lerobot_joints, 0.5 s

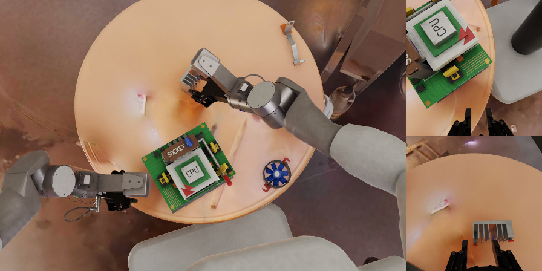R joints 28 25 -62 -60 37 15 4, 506 -82 93, 55 44 -71, 62 -79 -1, 38. L joints -57 44 108 -79 -16 -4 -40, 301 141 99, -18 -46 -87, -93 36 0, 21. Camera 113 32 1304, 22 -7 -97, -30 -95 0
{"right_j1.pos": 28.1, "right_j2.pos": 25.3, "right_j3.pos": -61.9, "right_j4.pos": -60.1, "right_j5.pos": 36.8, "right_j6.pos": 14.6, "right_j7.pos": 4.0, "right_grip.pos": 54, "left_j1.pos": -56.9, "left_j2.pos": 44.4, "left_j3.pos": 108.4, "left_j4.pos": -79.2, "left_j5.pos": -16.2, "left_j6.pos": -4.2, "left_j7.pos": -39.9, "left_grip.pos": 30}

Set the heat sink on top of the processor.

{"right_j1.pos": 28.9, "right_j2.pos": 23.3, "right_j3.pos": -62.0, "right_j4.pos": -56.5, "right_j5.pos": 36.3, "right_j6.pos": 13.5, "right_j7.pos": 4.8, "right_grip.pos": 55, "left_j1.pos": -56.9, "left_j2.pos": 44.4, "left_j3.pos": 108.4, "left_j4.pos": -79.2, "left_j5.pos": -16.2, "left_j6.pos": -4.2, "left_j7.pos": -39.9, "left_grip.pos": 31}
